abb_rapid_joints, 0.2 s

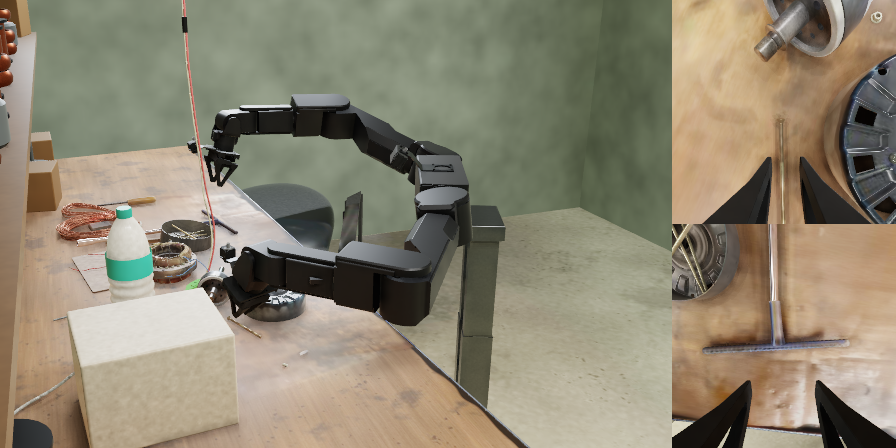R joints -108 35 108 -57 -107 15 77, 722 -260 132, 21 15 -97, 57 -82 0, 48. L joints 82 -76 -82 96 89 -25 -62, 542 367 36, 35 -34 -87, -70 -72 0, 21. Torso joints 40. Base. Camera 246 1789 756, 6 -94 -34, -100 -7 0
T_ROB_R: MoveAbsJ [-108.3,34.8,107.8,-56.8,-107.1,14.9,77.3], vmax, fine, tool0;
T_ROB_R: g_MoveTo 48.5;
T_ROB_L: MoveAbsJ [82.3,-76.2,-81.6,96.0,88.9,-24.5,-62.3], vmax, fine, tool0;
T_ROB_L: g_MoveTo 21.2;
Set_torso [40.0];
Set_base [0.0,0.0,0.0];

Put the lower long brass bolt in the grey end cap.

T_ROB_R: g_MoveTo 49.6;
T_ROB_L: MoveAbsJ [82.1,-76.2,-81.6,96.0,88.7,-24.5,-62.2], vmax, fine, tool0;
T_ROB_L: g_MoveTo 22.9;
